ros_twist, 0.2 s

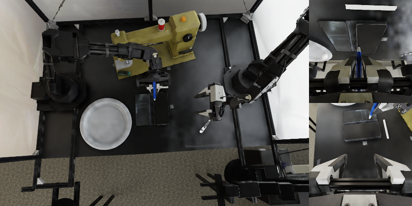R -128 -178 135, 7 75 -66, 100 -9 -1, 64. L -56 6 88, -56 0 -83, 2 -100 -2, 11. Camera -294 10 895, 23 0 -97, -5 -100 -1

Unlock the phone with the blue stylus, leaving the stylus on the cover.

right_twist: {linear: {x: 0.000, y: 0.000, z: 0.000}, angular: {x: 0.00, y: 0.00, z: 0.00}}
right_gripper: {position: 0.064}
left_twist: {linear: {x: -0.025, y: 0.108, z: -0.044}, angular: {x: 0.00, y: -1.28, z: 0.01}}
left_gripper: {position: 0.000}
